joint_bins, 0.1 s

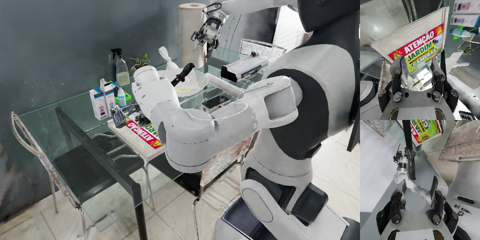R joints -126 90 119 -70 138 49 62, 420 67 359, -14 68 -72, -60 -63 -49, 62. L joints 32 -3 -28 -112 -100 54 12, 447 376 162, 51 -14 -85, 82 -23 53, 59. Camera -252 825 727, 60 -56 -57, -69 -73 0

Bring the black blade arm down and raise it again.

done
